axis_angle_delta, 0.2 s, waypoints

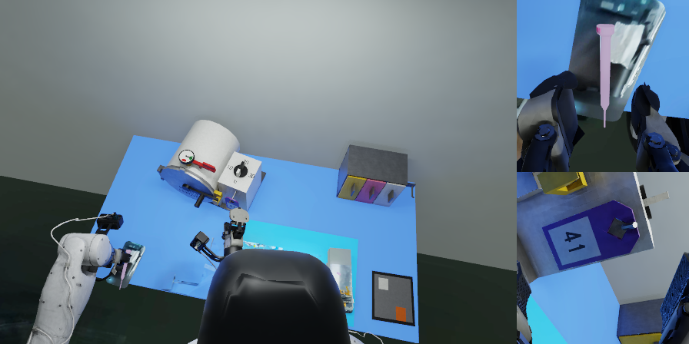R 480 95 126, 99 10 -5, 8 -38 92, 106. L 342 440 63, 18 0 -98, 1 -100 0, 40. Camera 64 4 1167, 48 2 -87, 5 -100 1

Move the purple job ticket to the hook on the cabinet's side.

right position: 0.0 -0.1 -0.6; rotation: -0.95 -0.25 0.19 13.3; gripper: 10.6
left position: 0.0 0.0 0.0; rotation: 0.84 -0.48 -0.24 0.1; gripper: 4.0
